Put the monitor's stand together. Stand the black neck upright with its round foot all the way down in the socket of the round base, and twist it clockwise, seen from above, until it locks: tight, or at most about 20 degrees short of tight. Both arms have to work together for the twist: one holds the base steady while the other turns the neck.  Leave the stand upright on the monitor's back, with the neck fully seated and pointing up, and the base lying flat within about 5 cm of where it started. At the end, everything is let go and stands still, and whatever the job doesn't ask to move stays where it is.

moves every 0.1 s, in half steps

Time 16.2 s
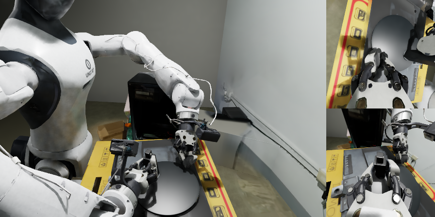C527 R496607367537512592592482465031e427533297 L522619373492573432410466473000e475537465

L499514504
L496514503
L496510503e496496489
L496508503e496496489
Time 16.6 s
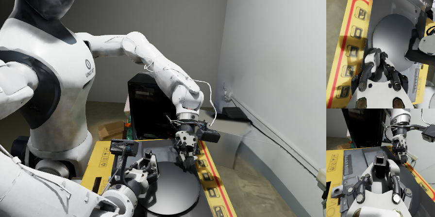C527 R496607367537512592592482465031e427533297 L522620373492573432410465473000e475537464

L496508503
L496508503
L496508503
L494508503
L496508503
L496506503
L496506503
L496506503
L496506503
L496506503
L496506503
L496506503
L496506503
L496506503
R500504500498500502515 L496506503
R500504500498500502515 L496506503
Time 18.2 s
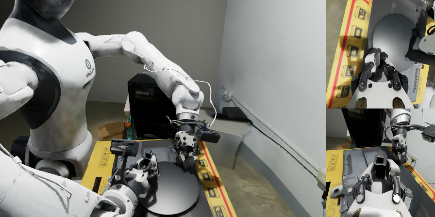C527 R496607367537512592592482465037e427533297 L522621373492573432410466473000e475537464

R498502498500500500512 L496504503
hold
hold
hold
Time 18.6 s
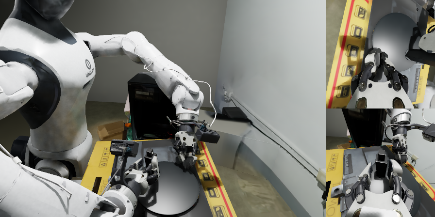C527 R496607367537512592592482465044e427532297 L522621373492573432410466473000e475537464

hold
R498498502486502503500
R498500502473502507500
R501492506471504508500
R501494506469504508500
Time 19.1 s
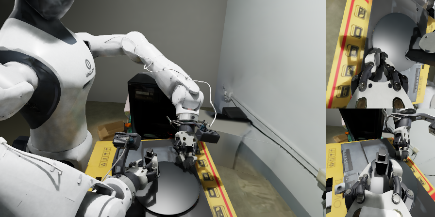C527 R495609366539531587592481466044e423525298 L522621373492573432410466473000e475537464

R499494504467504510500
R501496504467504510500
R499498504467504510500e494444523
R498500502467504508500e495448525
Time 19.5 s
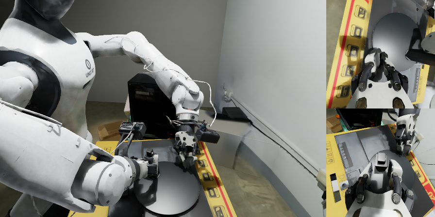C527 R495609365539555574592481466044e422512302 L522621373492573432410466473000e475537464

R498498502467504508500
R498500502465504511500
R499500504465502511500
R501500504467502510500
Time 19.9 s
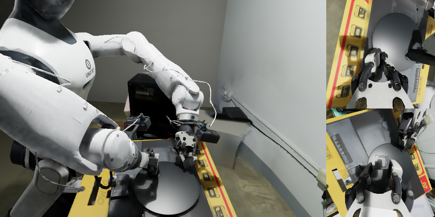C527 R495610364536574557592481467044e424501311 L522621373492573432410466473000e475537464

R498502502467504510500e514460542
R498502502467504508500e515462546
R499498506480500504460
R499498506494498501460
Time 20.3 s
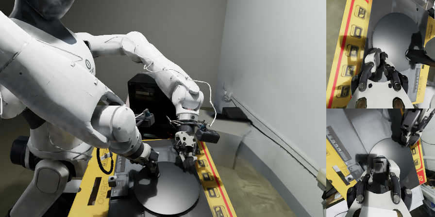C527 R495610364533584542592480468031e427495318 L522621373492573432410466473000e475537464

R498500502500498500470
R498500502500498500470
R498500502500500500470
hold
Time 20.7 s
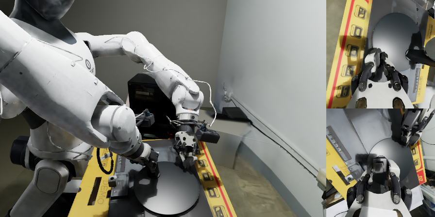C527 R495610364533584542593480468031e427495318 L522621373492573432410466473000e475537464

hold
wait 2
R500504500503500504490 L498506502
R502506498507500507490 L499512504
R502506500505516505490 L499512504
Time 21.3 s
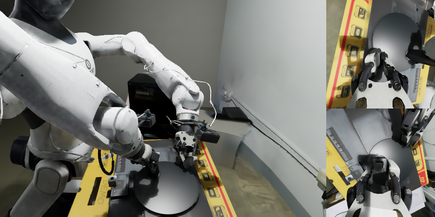C527 R495610364532584544592483465031e427496317 L522621373492573432410466474000e475537464

R500504500500532502490 L498510502
R498504498498536500490 L496510503
R498504498498536500490 L496510503
R496504499496536503490 L496510503
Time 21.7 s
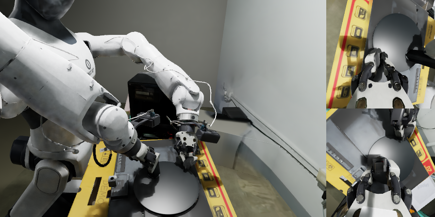C527 R495610364544584532577483439031e426495318 L522621373492573432410466474000e475537464

R496504499496536503490e496506491 L497510505
R496504499498534502490e497510486 L497510505
R496504501500536502490 L497510505
R494504501498536502490 L495510505
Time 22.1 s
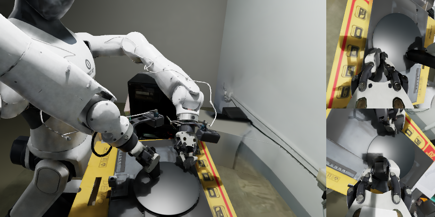C527 R495610364550584520561482423031e426496317 L522621373492573432410466474000e475537464

R494504503498534502490 L494510503e496498491
R494506503498534502490 L496510503e496498489
R494506503500536502490 L497510505
R494506503500536502490e526528489 L495510505
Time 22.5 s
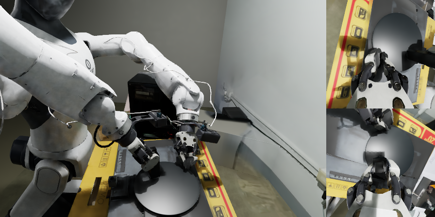C527 R494610364554584505538481409031e430498317 L522621373492572431410465474000e475537463

R494506503501536504490 L494510503
R495506505501536504490 L494510503
R495508505501536504490 L495510505
R497506505500536502490 L494510503
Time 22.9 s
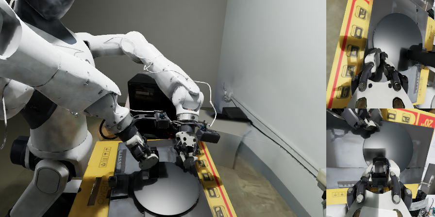C527 R493610364553584490512481403031e437504316 L522621373492572431410466473000e475536463

R498506502500536502490e541516521 L494508503
R498506502501528504490e529490535 L494508503
R498504500498520502490 L494508503
R498504500498518502490 L494508503
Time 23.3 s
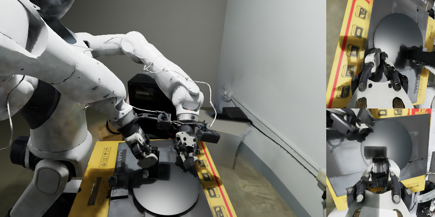C527 R493610365549585480492481402031e443505321 L523621374493573432410466473000e475536463

R498504500500518502490e517484535 L494508503
R498504500500510502490e509486525 L494506501
R498504498 L494506501
R498504498 L494504499
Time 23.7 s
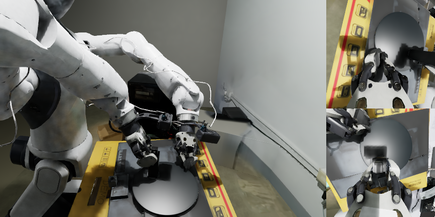C527 R493610365548585477487481403031e445503325 L523622374493573432410466473000e475536463

R498504498 L494504499
R498504498 L494504499
R498504498 L494504499
R498504498 L494504499
R498502498 L494504499
L494504499
R498504498 L494504499
R498504498 L494504499
L494504499
L494504499
R498502498500502500536 L494504499
R498502498500502500536 L494504499
R500502498498500500530 L494504499
R504498499498498498510 L494504499
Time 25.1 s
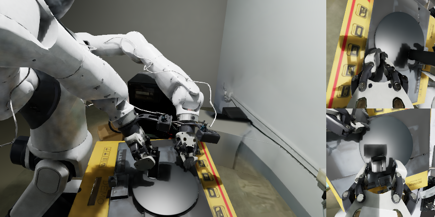C527 R492611365547585477486481403065e445503325 L523622374493573432410466473000e475537463

R504498499 L494504499
L494504499
L494504499
L494504499
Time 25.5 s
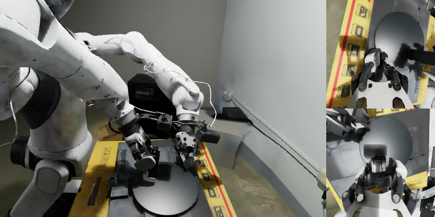C527 R492611365547585477487481403066e444502325 L523622374493573432410466473000e475536463

R503466507500492500500 L495478505
R505432513500484500500 L494452509
R511412516501482496500e424426517 L502428508
R511412516501482496500e418422528 L511418506
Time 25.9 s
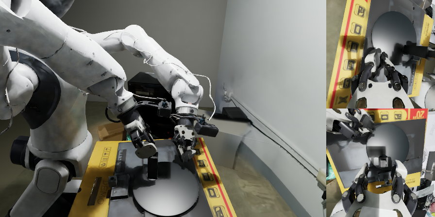C527 R493599368548586483498482402066e435494326 L521615377491574434410465473000e475529466

R512410510497482496500 L509418506
R512412512499482496500 L507418507
R511444506501490496500e448468516 L508444500
R506478501e476482515 L507472495
